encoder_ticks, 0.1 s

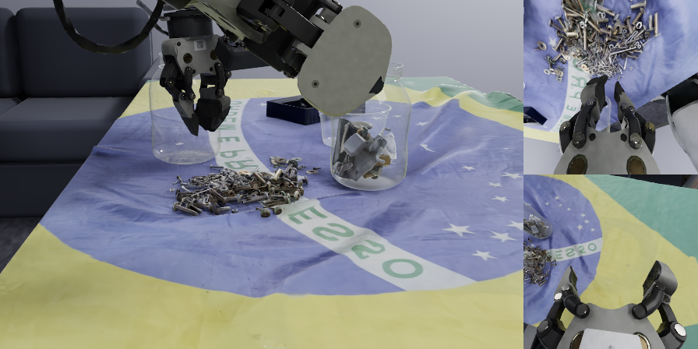R joints -87 -74 114 -117 -58 -24 66, 455 -350 205, 78 20 -59, 24 -97 -2, 121. L joints 40 -69 -23 -97 47 5 -88, 352 48 82, 8 -7 -99, -84 -55 -3, 11. Camera 371 -774 266, 7 95 -29, 100 -7 0
1056,1202,3341,715,1390,1774,2795,121,2507,1266,1781,949,2577,2110,1051,11

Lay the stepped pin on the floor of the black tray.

1056,1202,3341,715,1390,1774,2795,121,2476,1233,1842,1004,2549,2103,1061,11
